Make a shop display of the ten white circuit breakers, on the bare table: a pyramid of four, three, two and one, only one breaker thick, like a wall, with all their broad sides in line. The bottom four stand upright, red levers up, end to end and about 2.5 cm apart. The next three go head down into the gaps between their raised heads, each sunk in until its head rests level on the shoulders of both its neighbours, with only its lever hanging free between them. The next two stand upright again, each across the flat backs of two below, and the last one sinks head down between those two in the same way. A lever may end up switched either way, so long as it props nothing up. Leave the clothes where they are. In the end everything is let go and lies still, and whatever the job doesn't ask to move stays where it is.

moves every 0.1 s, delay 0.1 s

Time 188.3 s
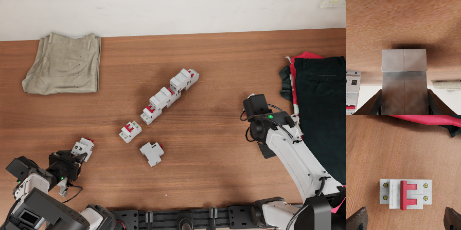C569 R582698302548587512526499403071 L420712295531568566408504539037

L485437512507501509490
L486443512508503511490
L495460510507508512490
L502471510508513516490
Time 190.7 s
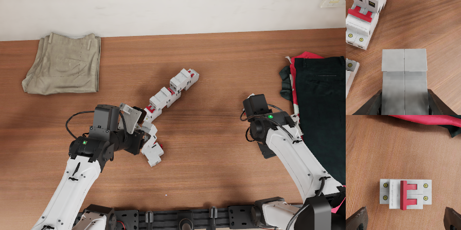C569 R582698302548587512526499403071 L478690305548580535583472451037

L514488519524526514490
L508491518518518511490
L497495522513508507490
L491499524510502504490
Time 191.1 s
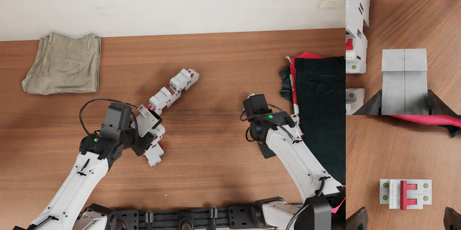C569 R582698302548587512526499403071 L483691307547581536568493427037

L491498521507499502490
L490498516505498502490
L494497511504499502490
L496495510504499501490
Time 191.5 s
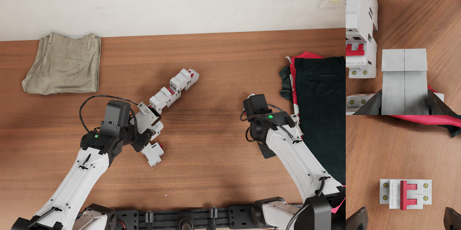C569 R582698302548587512526499403071 L481693311545580539568497427037

L497494508504499501490
L497494508504499501490
L497494508504500501490
L497493508504500501490
L497493508504500500490
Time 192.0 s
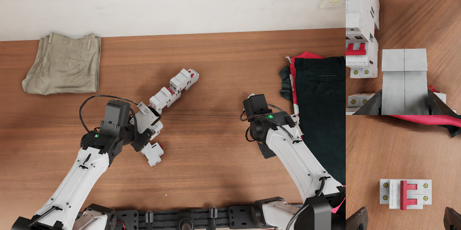C569 R582698302548587512526499403071 L481693312545580539568497427037

L497493508504500500490
L497493508504500500490
L498493508504500500490
L498493507504500500490
L499493507503500500490
L499494507503500500490
L499493507504500500490
L499493507504500500490
L499493507504500500490
L498493507504500500490
L498493507504500500490
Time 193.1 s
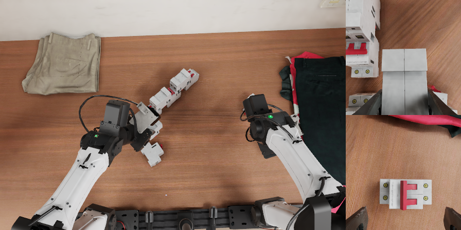C569 R582698302548587512526499403071 L480693312545580540569498427037

L498493506
L499493506
L499493506
L499494506
L499493506
L499493506
L499494506
R502503500 L496492511504500500490
R504507500500501500500 L492490516505499500490
R506514500 L486492524506499501490
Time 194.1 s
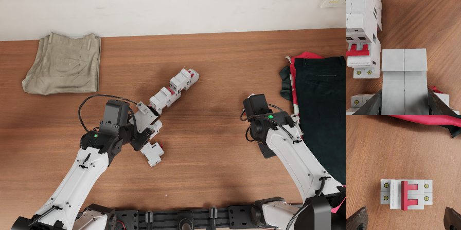C569 R583698303548587512525500403071 L480693313544580541569498428037

R508519499 L483492529507500500490
R508523498497500499500 L481491533508500500490
R507524496496500499500 L483486533510501500490
R505519496495499499500 L490482528510502499490
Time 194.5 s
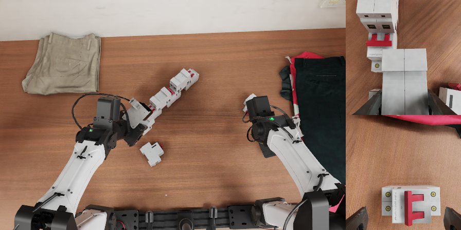C569 R585703304548587514523503403071 L473697318541581542572500430037

R505516496496499500500 L492485525508503499490
R504514497497499500500 L494488524507503499490
R503512496496499500500 L496488522507502500490
R501509496496499500500 L498489519505502500490
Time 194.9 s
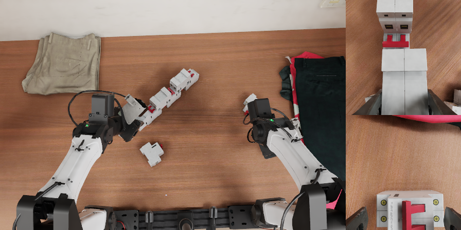C569 R586707304548587513523502403071 L470699321542580543571501430037

R501507497497499500500 L499489516504501500490
R500506497497499500500 L499489516504501499490
R500506497497499500500 L499489515504501499490
R500505497497499500500 L500490514504501499490
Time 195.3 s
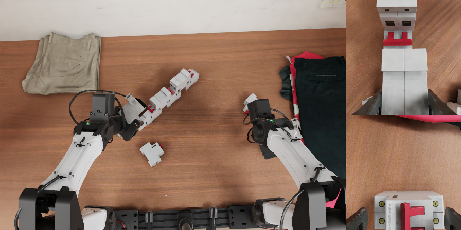C569 R586708304548587513523502403071 L470700322542581542571500429037

R500505497497499500500 L500492512503500500490
R500505497497499500500 L500494510
R500505497497499500500 L500494510
R500505497497499500500 L500494509
R500505497 L500494509
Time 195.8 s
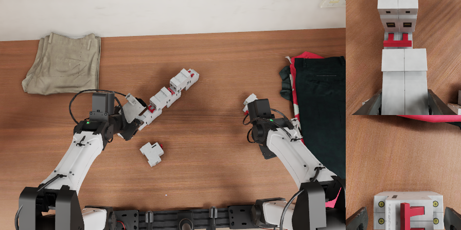C569 R586708304548587513524501403071 L470700322542580542570500429037

R500504498 L500494509
R500502499 L500494509
L500494509
L500494509
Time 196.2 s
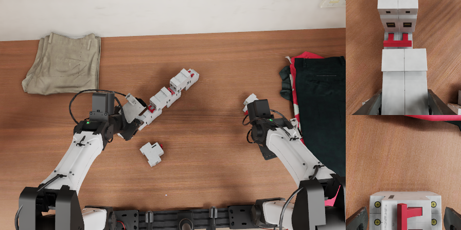C569 R586709303548587511524499403071 L470700323542580542570500429037

L499494508
L499494507
L499494506
L499494506
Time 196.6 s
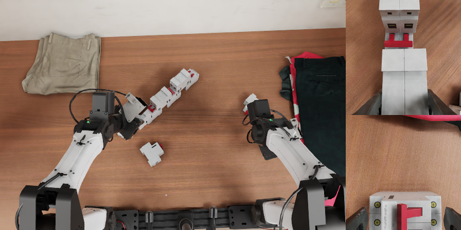C569 R587709303548587511524499403071 L470700323542580542570500429037

L499494505
L499494505
L499494505
L499494505
L499494505
L499494505
L499495504
L500497502
hold
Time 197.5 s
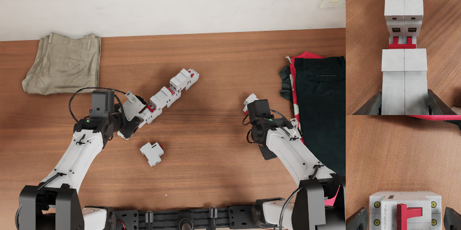C569 R586709303548587511524499403071 L470699324542580543571501429037

hold
R500500500500500500461 L500500501500501499540
R500500500500500500461 L500500500499501499540
R500500500500500500482 L500502499499501499532
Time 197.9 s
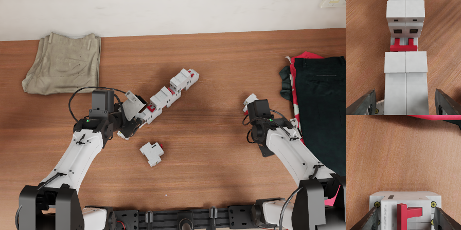C569 R586709303548587511524499403047 L470698325542579544571502429065

R500500500500500500491 L500505496498501499510
R500500500500500500491 L501498495500501499500
R500500500500500500491 L501490495503501499500
R500486502502500500490 L501473494508501498500
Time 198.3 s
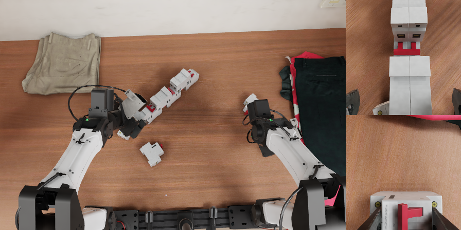C569 R586709303548587511524499403043 L470698326542579545571503429085

R500472505503500500490 L502456493513501498500
R498456507504499500490 L493457487512496498500
R497443515508499500490 L485468481508491498500
R487449522509491502490 L462481474502475497500
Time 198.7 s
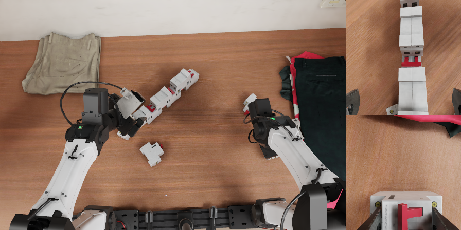C569 R586704301547588507524494403043 L469684326542570557571513431085

R476461524506483504490 L443493467496462496500
R455469530500467506490 L428501462494450493500
R440469536496455507490 L422502463495445492500
R429465543496445507490 L420505461496441490500
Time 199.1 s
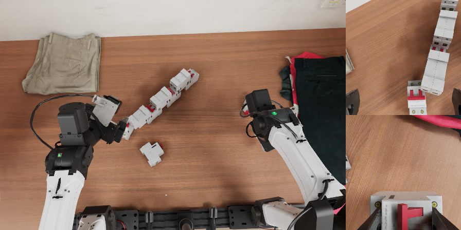C569 R578694307541590517543497410043 L451673317521565573592513462085

R423464543496441507490 L419508460497439488500
R421462541497439506490 L436512466498450489507
R419462540498438506490 L453516472498461491507
R419461540501438505490 L475520481496477494500
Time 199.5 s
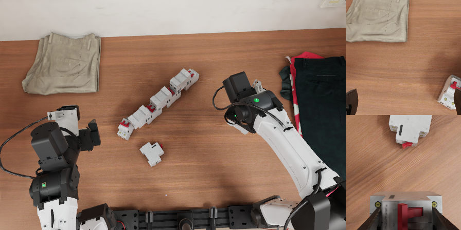C569 R555685321520594530586498449043 L429669308485562577599505516090

R418461540503438504490 L487522485495486495500
R417460538506439503490 L494522489494492497500
R416459538508439503490 L496522489494494497500
R419459534511442504490 L497521490494496498500
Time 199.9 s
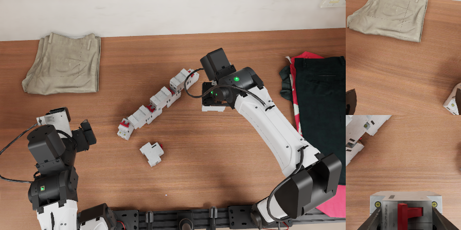C569 R530676335496594535600502506043 L424669306477562575596501528091

R421459533513444504490 L498521490495497498500
R434467524512453504490 L498521491495497498500
R444475519511462504490 L499521491495497498500
R461493510507474503490 L500520491495497498500
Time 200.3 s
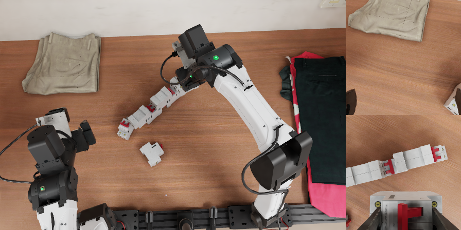C569 R508669347476590536585501553043 L424669306477562575596501529091

R471506508505484503490 L500520491495497498500
R479505504503490503490 L500520491495497498500
R484503500501494502490 L500520491495498498500
R487500496500495502490 L500520491495498498500
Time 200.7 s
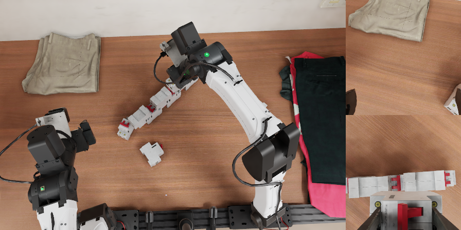C569 R502672352471589536576498565043 L424669306477563574596501529091

R488496496501496503490 L500516493496498499500
R489493496501497503490 L499513494496498499500
R490493496501497503490 L499513494496498499500
R490492495501497503490 L500513495496498499500
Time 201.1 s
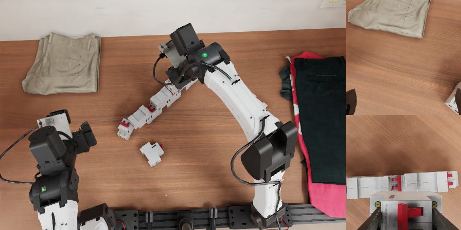C569 R502674352471589535575498566043 L424671305477564574595501530091

R490492495501497503490 L500512495497498499500
R490492496501497503490 L500512495497498499500
R490492496501497503490 L500512495497499499500
R490492496501497503490 L500512495497499499500
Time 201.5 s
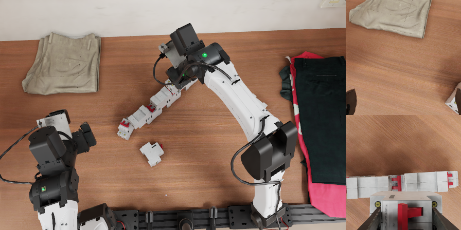C569 R501674352471589535575498566043 L424671305476564573595501531091

R490492496501497503490 L501512495497499499500
R490492496501497503490 L501512495497499499500
R491492496501497503490 L501513495497499499500
R493492498501498503490 L501512495497499499500
R496492500 L501512495496499499500
R498492501 L501512495497499499500
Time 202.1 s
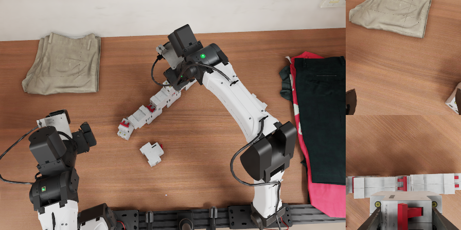C569 R499674350469589534573500568043 L424671305476564573595501531091

R498492501 L500512495497499499500
R499492501 L500512496497499499500
R499492501 L501512496497499499500
R499493502 L501512496497499499500
R499493502 L501512496497499499500
R499493502 L500512496497499499500
R499493502 L500512495497499499500
R499493502 L500509496
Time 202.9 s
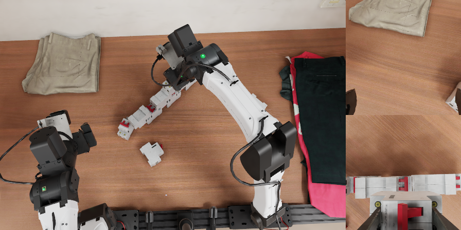C569 R499674350468589533573500568043 L424672304476564573595501531091

R499493501 L501508497
R499493501 L501508497
R500493501 L500508497
R500493501 L500508497
R497498503 L501508497
R495502504503500501490 L501508497
R493507506503499501490 L500508497
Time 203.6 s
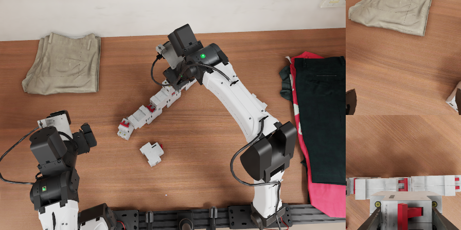C569 R498673351467588535573500568043 L424672304476564573595501531091

R494514503501499500490 L500508497
R497521499499499498490 L501508497
R499522497498499498490 L501508497
R501522497497499497490 L500508497
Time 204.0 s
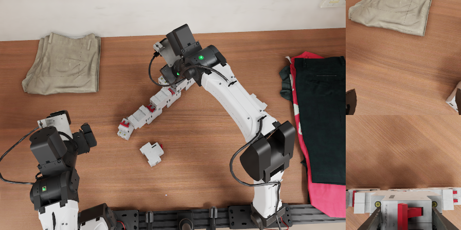C569 R496673354464585539572499569043 L424672304476564573595501531091

R501520497497500497490 L500508497
R500520498497500498490 L501508497
R501522498497500498490 L501508497
R502523496496500497490 L500508497
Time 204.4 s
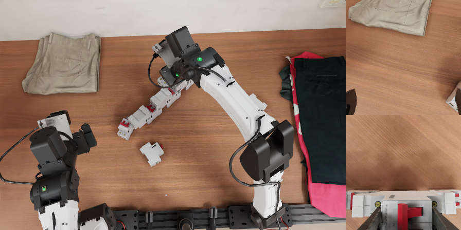C569 R495675354463584540572498570043 L424672304476564573595501531091

R502523495495500496490 L500508497
R502520496495500497490 L501508497
R502519496495500497490 L501508497
R502518496496500497490 L501507497
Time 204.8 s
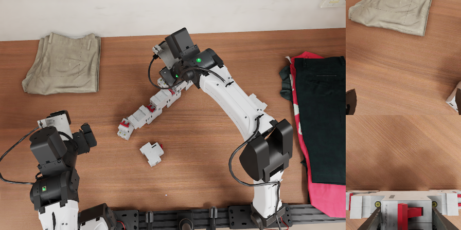C569 R495676354464584539572498570043 L424672304476564573595501531091

R503516496496500497490 L500508497
R503516496496500497490 L500508497
R502516496496500497490 L501508497
R502516496496500497490 L501508497
R503516496496500497490 L500508497
R503516496496500497490 L500508497
R502516496496500497490 L501508497
R502516496496500497490 L501508497
R503516496496500497490 L500508497
R503516496496500497490 L500508497
R503516496496500497490 L501508497
R502516496496500497490 L501508497
R502516496496500497490 L500508497
R502514496497500498490 L500508497
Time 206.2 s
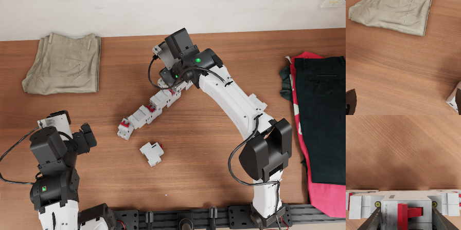C569 R495677354464585539572498570043 L424672304476565573595501531091

R503512496497500498490 L501508497
R503512496497500498490 L501508497
R502510497498500498490 L500508497
R502510497498500498490 L500508497
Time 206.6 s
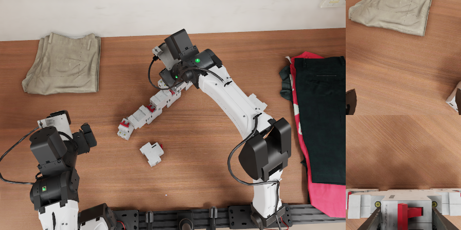C569 R495678354465585538572499570043 L424672304476565573595501531091

R502510497497500498490 L501508497
R502510497498500498490 L501508497
R502509497 L501507497
R502509497 L500508497
R502510497 L500508497
R502510497 L500508497
R503512496497500498490 L501508497
R503514495497501498490 L501508497
R503514496497501498490 L501508497
R503512496497501498490 L500508497
R502506498499501499490 L500508497
R501504499 L500506497
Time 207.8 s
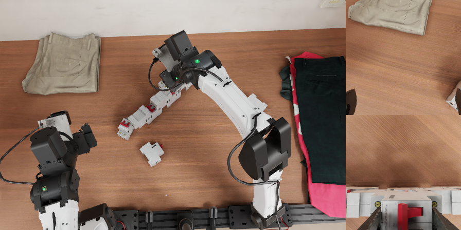C569 R495680354465586537571499570043 L424673304476565572595501531091

R501504498 L500505498
R501504499 L500504498
R502504499 L500505498
R502505499 L500504498
R502505499 L501505498
R502505499 L500505498
R502505499 L500504498
R502505499 L500504498
R502504498 L501505498
R502504499 L501504498
R501504499 L500505498
R501503499 L500505497
R501503499 L500504498
R501503499 L501504498
R501503499 L501504498
R501503499 L500504498
R502503499 L500504498
R502503499 L500504498
R501503500 L501504498
R501501500 L501504498
L501504498
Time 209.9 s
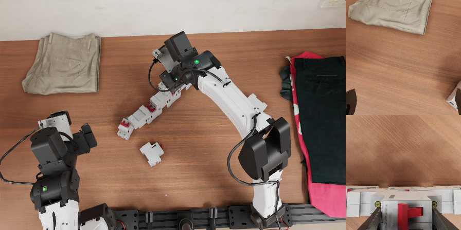C569 R495681353465586536571499570043 L424673304476565572595501531091

L500504498
L500504498
L500504498
L500504498
R500506500499500499538 L501504498
R500511501498500499538 L501504498
R500511501498500499523 L501504498
R500511501 L500504498
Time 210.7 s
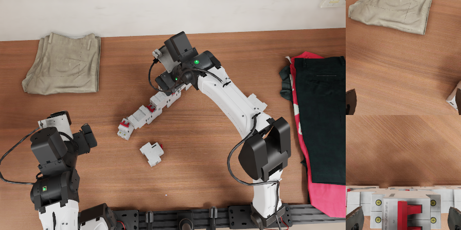C569 R495681353465587536572499570080 L424673304476565572595501531091

R501502500500500499500 L500504498
R501493499501500500500 L500503498
R502478498504500502500 L500503498
R504464497507500504500 L500503498
R506445494511500506500 L501502499
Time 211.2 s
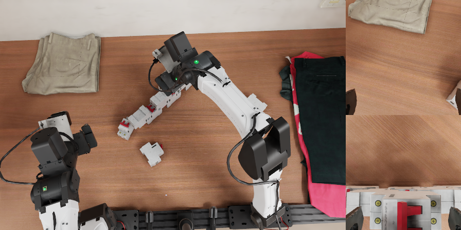C569 R495681353465586536572499570080 L424673304476565572595501531091

R508429491514500508500 L500502499
R500439483512501507500 L500502499
R492459475507502505500 L500502499
R476496462499501501500 L501502499
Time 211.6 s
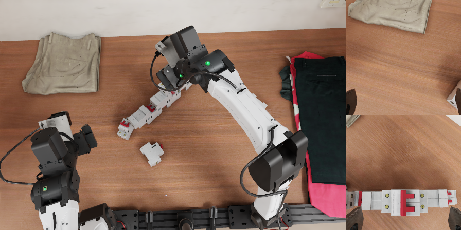C569 R496664350460579546572496569080 L424673304476565572595501531091

R466521454494501499500 L501502499
R461534451492502497506 L500502499
R461536452492503496506 L500502499
R463536459494504496507 L500502499
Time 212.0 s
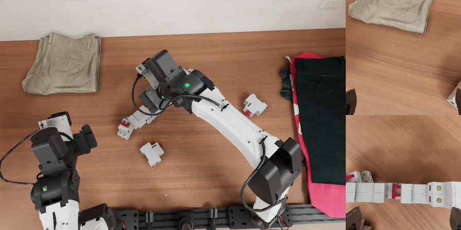C569 R483672334460583539569499572085 L424673304476565572595501531091

R465543464494505495500 L500502499
R478545480495505495500 L500502499
R489540493497505496500 L500502499
R498526503499505497500 L501502499
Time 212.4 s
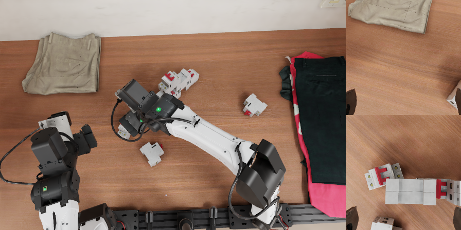C569 R470684321463586534569501572090 L424673304476565572595501531091

R502516506500504498500 L501502499
R503509505500503498500 L500502499
R504507503 L500502499
R504507503 L500502499
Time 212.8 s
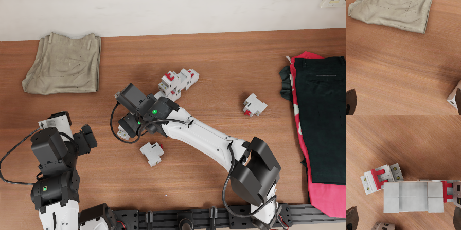C569 R469688322465587535571501570090 L424673304476565572595501531091

R504506503 L501502499
R504506503 L501502499
R503506503 L500502499
R503506503 L500502499
R503505502 L500502499
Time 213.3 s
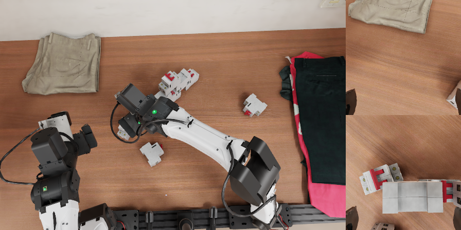C569 R469688322465587535572500570090 L424673304476565572595501531091

R502502502 L500502499
R502502501 L500502499
R502502501 L501502499
R502502502 L501502499
R503502502
R503502502
R502502501
R502502501
R502502501
R502502502
R503502502
R503502502
R502502501
R502502501
R502502501
R502502501
R502502501
R504504504
R505505506500499500500
R505507506
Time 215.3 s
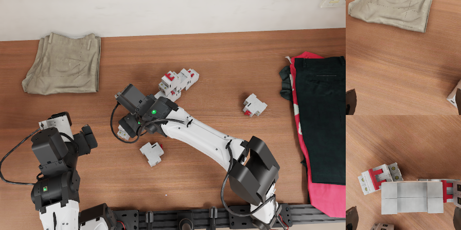C569 R469689322466587535572500569090 L424674303476566571595501531091

R506506506
R503504503
R500502500
R499502499
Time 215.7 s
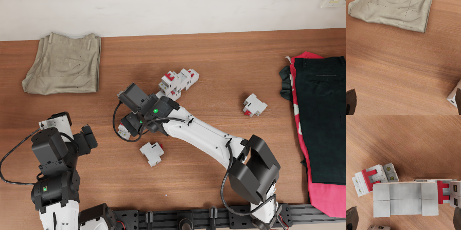C569 R471690324466587536573500569090 L424674303476566571595501531091

R499502499
R499502499
R499502499
R499502499
R500502499
R500502499
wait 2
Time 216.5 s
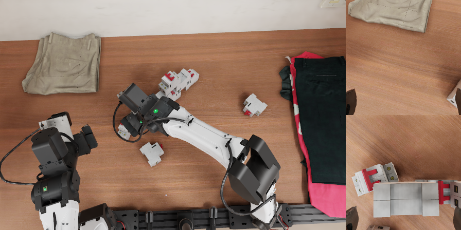C569 R471691324466587536572499570090 L424674303476566571595501531091

hold
R499506501500499499500
R498511503
R497516503
R498517503
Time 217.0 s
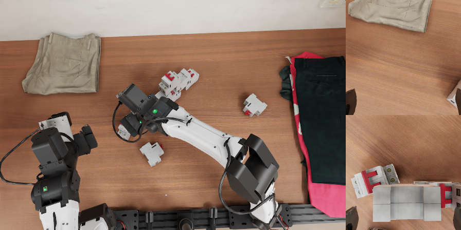C569 R470692324466587536571499570090 L424674303476566571595501531091

R499515503499499499500
R499511503
R500507502
R500506503
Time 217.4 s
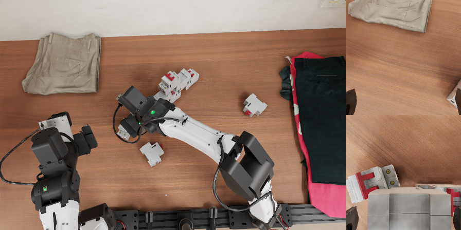C569 R469697325466587535570499571090 L424674303476566571595501531091

R500507503
R500509504
R501509503
R502506503
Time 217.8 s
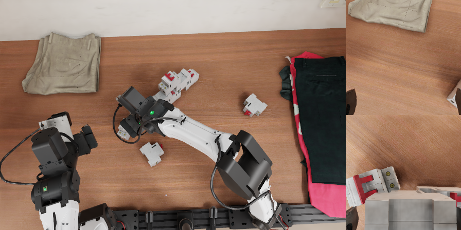C569 R468699325466587535570499571090 L424674303476566571595501531091

R502503502
R501501502
R502501502
R502501502
R502500502
R501500502
R501500502
R501500502
R501500502
R501500502
R501500502
hold
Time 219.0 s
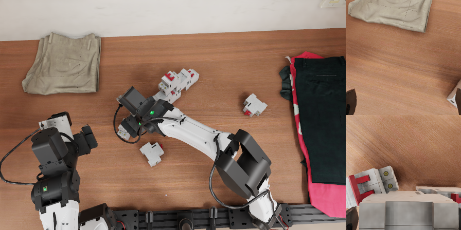C569 R468700326466588534570499571090 L424674303476566571595501531091

hold
hold
hold
R500499500500501501477
R500499500500501501477
